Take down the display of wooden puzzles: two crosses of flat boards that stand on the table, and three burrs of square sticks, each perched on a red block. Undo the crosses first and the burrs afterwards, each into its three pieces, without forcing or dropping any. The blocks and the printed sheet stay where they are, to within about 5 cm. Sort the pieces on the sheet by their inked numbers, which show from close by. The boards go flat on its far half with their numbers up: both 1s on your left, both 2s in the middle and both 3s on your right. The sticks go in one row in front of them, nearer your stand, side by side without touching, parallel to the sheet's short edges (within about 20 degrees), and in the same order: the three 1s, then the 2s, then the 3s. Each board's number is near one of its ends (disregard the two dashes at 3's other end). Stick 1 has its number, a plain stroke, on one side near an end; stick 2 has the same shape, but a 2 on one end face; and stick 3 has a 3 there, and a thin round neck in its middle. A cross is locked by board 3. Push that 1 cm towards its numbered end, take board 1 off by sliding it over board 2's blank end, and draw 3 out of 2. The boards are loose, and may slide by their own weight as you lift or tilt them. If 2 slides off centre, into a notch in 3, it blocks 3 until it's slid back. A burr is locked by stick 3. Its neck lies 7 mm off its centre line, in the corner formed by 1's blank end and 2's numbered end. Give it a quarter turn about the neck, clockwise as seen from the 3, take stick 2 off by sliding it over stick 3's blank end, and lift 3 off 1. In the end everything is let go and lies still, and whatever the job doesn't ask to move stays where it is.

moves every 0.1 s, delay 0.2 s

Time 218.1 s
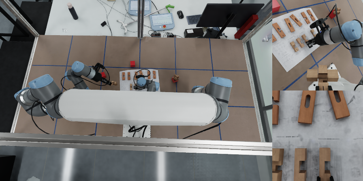C572 R512904382498599512600502505018 L450814364559580489565444448018

R500501499500500501511
R501500499500500500511
R501496499499500500507
R500492499
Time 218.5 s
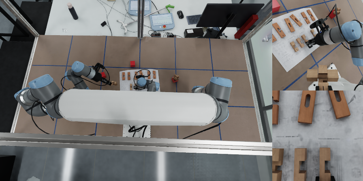C572 R512905382497599512600502505026 L450814364559580489565444448018

R500484499
R500477500
R500467501
R500459502
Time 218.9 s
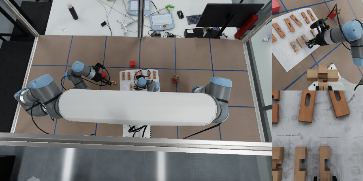C572 R512903381497599511600502505029 L450814364559580489565444448018

R494463502501502503500
R487470503501503506500
R482478504500505508500
R478483504500506510500
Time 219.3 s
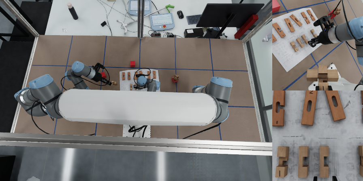C572 R512896381497599511600503505029 L450814364559580489565444448018

R477487504500506511500
R476487504500506511500
R476488504500507512500
R477488504499507512500
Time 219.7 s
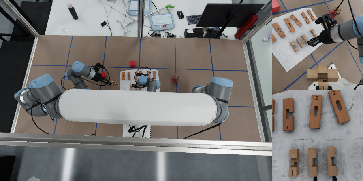C572 R507892382490599512599510500029 L450814364559580489565444448018

R477488504499507512500
R479489503499506511500
R472484503498508515500
R466479503497510518500
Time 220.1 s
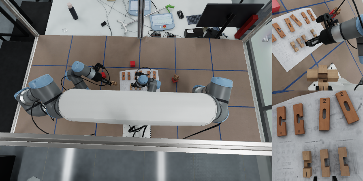C572 R502889383481597512598520495029 L450814364559580489565444448018

R459472503496512523500
R455467503494513526500
R454461501493513528500
R455458500492513529500
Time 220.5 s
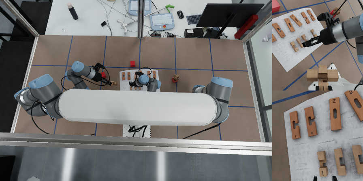C572 R494884383468594513593534487029 L450814364559580489565444448018

R458454498491512529500
R461452497490511530500
R466449496489510529500
R469447495488509529500
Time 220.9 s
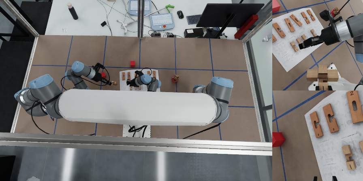C572 R483875383447584513580554475029 L450814364559580489565444448018

R474446493487507529500
R477444491487506528500
R482442489486505529500
R486440487485504529500
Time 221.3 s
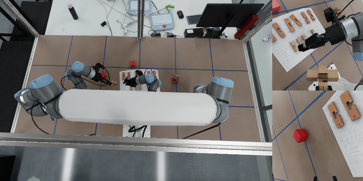C572 R475862382429569511562569464029 L450814364559580489565444448018

R491439485484502529500
R495438484483501529500
R501438482483499528500
R505438481483498527500
